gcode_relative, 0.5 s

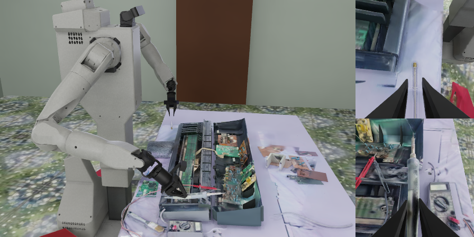R 433 -593 124, 73 6 -68, 8 -100 0, 20. L 261 444 89, 8 -61 -79, -99 -13 0, 24. Camera 534 -1816 891, -10 93 -34, 99 10 0

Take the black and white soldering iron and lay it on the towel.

T1 G91 G1 X-11.6 Y70.6 Z8.8 A-5.9 B-3.5 C10.2 S0.0
T2 G91 G1 X5.3 Y-27.2 Z9.6 A-0.4 B0.2 C-0.9 S46.2
